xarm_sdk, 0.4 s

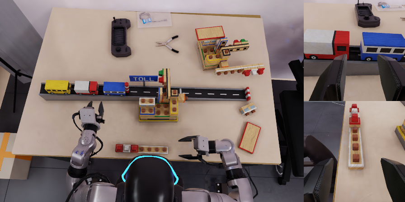R 183 -115 91, -5 94 -33, 100 4 -2, 55. L 332 234 144, 97 2 -26, 2 -100 0, 36. Camera 49 -6 985, 34 2 -94, 6 -100 0
right.set_servo_cartesian([182.9, -115.2, 91.4, -176.3, -70.6, 88.9])
right.set_gripper_position(570)
left.set_servo_cartesian([331.8, 233.7, 143.9, 179.1, -75.1, 1.8])
left.set_gripper_position(372)

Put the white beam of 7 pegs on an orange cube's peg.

right.set_servo_cartesian([183.2, -67.6, 79.0, -180.1, -69.9, 92.0])
right.set_gripper_position(580)
left.set_servo_cartesian([331.8, 233.5, 143.8, 178.9, -75.1, 1.9])
left.set_gripper_position(374)
